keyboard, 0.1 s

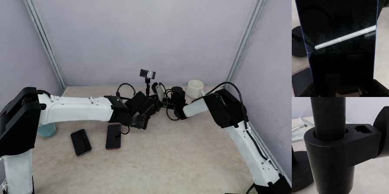R 6 584 679, -90 11 41, 42 0 91, 16. L -47 540 491, 10 75 66, 96 10 -26, 71. Camera 661, 0 64 77, 100 0 0

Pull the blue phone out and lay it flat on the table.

R> d1 z39 L> d9 f9 s8 k6 j1 x40
